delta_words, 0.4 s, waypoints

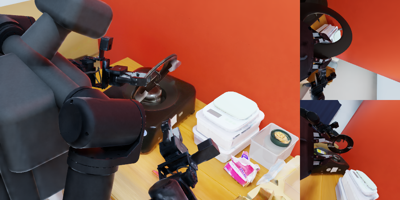R 68 750 820, -5 -4 100, 56 83 7, 41. L -10 686 985, 97 -1 -25, -24 -34 -91, 52. Camera 973, 0 62 79, 100 0 0

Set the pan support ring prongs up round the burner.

R left 21 down 4 away 29 tipaway 11 ccw 5 tipleft 9 close 1 L right 3 up 19 near 29 tipnear 10 ccw 2 tipright 11 close 40
